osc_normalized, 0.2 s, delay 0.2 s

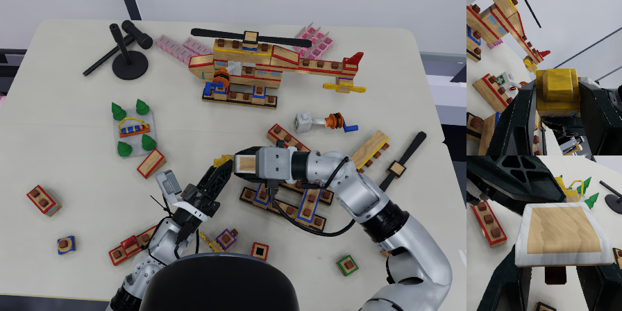R 296 -16 151, 19 89 -41, 93 -3 36, 31. L 289 13 164, 82 -55 16, -39 -34 85, 31. Camera 63 -5 700, 42 1 -91, 1 -100 0

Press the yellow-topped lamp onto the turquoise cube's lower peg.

[0.004, -0.001, 0.007, -0.055, -0.017, 0.023, 1.00, 0.001, 0.003, 0.005, -0.011, -0.001, 0.001, 1.00]
